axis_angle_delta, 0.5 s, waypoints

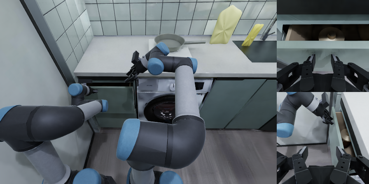R 539 37 921, 4 70 -71, 100 -6 0, 60. L 616 342 703, 66 0 -76, 0 -100 0, 35. Camera -126 -66 1496, 68 4 -73, 4 -100 -2

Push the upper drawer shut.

right position: 0.0 -0.4 0.4; rotation: 0.00 0.00 -1.00 1.0; gripper: 6.0
left position: 2.9 -0.2 -0.1; rotation: -0.01 -0.99 -0.10 3.7; gripper: 3.5
